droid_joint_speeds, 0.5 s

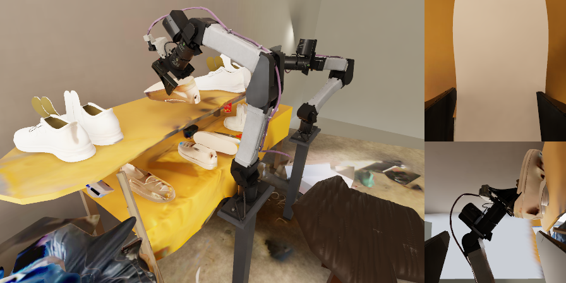R joints 67 37 44 -4 38 97, 176 -86 444, 87 49 4, -4 14 -99, 86. L joints -1 80 100 -63 5 -17, 340 283 391, 73 -9 -68, 13 -96 27, 73. Camera -270 870 615, 53 -71 -47, -80 -60 0

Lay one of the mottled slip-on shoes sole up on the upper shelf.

[0.00, 0.01, 0.00, 0.00, 0.00, 0.00, 0.00, 0.10, 0.04, -0.22, 0.23, -0.10, 0.26, 0.64]
